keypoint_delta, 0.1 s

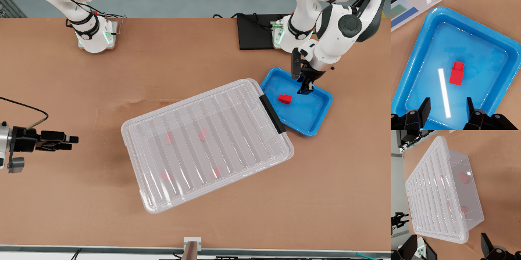R -416 748 217, 77 63 9, -63 78 -3, 89. L 439 893 511, -1 100 0, 14 0 99, 55. Camera 1058, -1 94 33, 100 2 0

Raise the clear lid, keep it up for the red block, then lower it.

R515528473506469504529484498 L498542513519501500485501499
